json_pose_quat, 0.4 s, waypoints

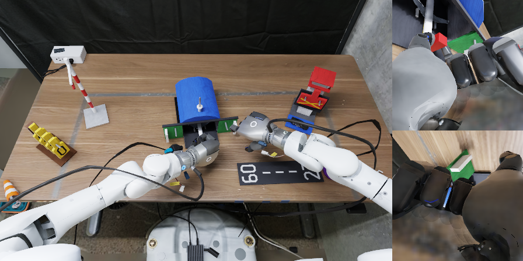R 475 -138 91, 39 -16 -91, -80 -54 -26, 66, tips -90 -126 224, -86 -204 225, -38 -138 130, -17 -140 127, 0 -150 119. L 500 4 49, 94 9 -34, 11 -99 3, 16, tips -52 158 217, -54 183 218, -22 148 125, -2 150 121, 15 159 110. Camera 22 35 869, 53 -1 -85, -2 -100 0
{"right": {"position": [0.475, -0.138, 0.091], "rotation": [0.030, -0.850, 0.481, -0.215], "gripper": 0.066, "thumb": [-0.090, -0.126, 0.224], "index": [-0.086, -0.204, 0.225], "middle": [-0.038, -0.138, 0.130], "ring": [-0.017, -0.140, 0.127], "little": [0.000, -0.150, 0.119]}, "left": {"position": [0.500, 0.004, 0.049], "rotation": [0.020, -0.816, -0.052, -0.575], "gripper": 0.016, "thumb": [-0.052, 0.158, 0.217], "index": [-0.054, 0.183, 0.218], "middle": [-0.022, 0.148, 0.125], "ring": [-0.002, 0.150, 0.121], "little": [0.015, 0.159, 0.110]}}

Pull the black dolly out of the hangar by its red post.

{"right": {"gripper": 0.068, "thumb": [-0.089, -0.127, 0.225]}, "left": {"position": [0.433, -0.005, 0.049], "rotation": [0.018, -0.816, -0.052, -0.575], "gripper": 0.000}}
